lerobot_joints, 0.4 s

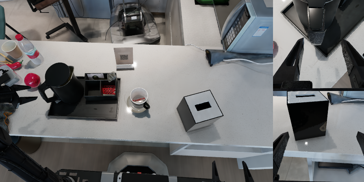R joints 1 0 -2 2 2 -1, 121 -323 163, 100 5 -4, 5 -100 2, 101. L joints 41 121 -116 80 -46 85, 348 474 205, 50 -49 -71, -70 -71 0, 55. Camera 67 18 855, 44 2 -90, 6 -100 0
{"right_j1.pos": 0.8, "right_j2.pos": 0.3, "right_j3.pos": -1.9, "right_j4.pos": 1.9, "right_j5.pos": 1.6, "right_j6.pos": -1.1, "right_grip.pos": 100, "left_j1.pos": 41.0, "left_j2.pos": 121.0, "left_j3.pos": -116.2, "left_j4.pos": 80.4, "left_j5.pos": -45.8, "left_j6.pos": 85.1, "left_grip.pos": 55}

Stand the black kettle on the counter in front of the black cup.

{"right_j1.pos": 0.8, "right_j2.pos": 0.3, "right_j3.pos": -1.9, "right_j4.pos": 1.9, "right_j5.pos": 1.6, "right_j6.pos": -1.1, "right_grip.pos": 100, "left_j1.pos": 41.5, "left_j2.pos": 122.6, "left_j3.pos": -118.9, "left_j4.pos": 81.9, "left_j5.pos": -45.9, "left_j6.pos": 85.7, "left_grip.pos": 55}
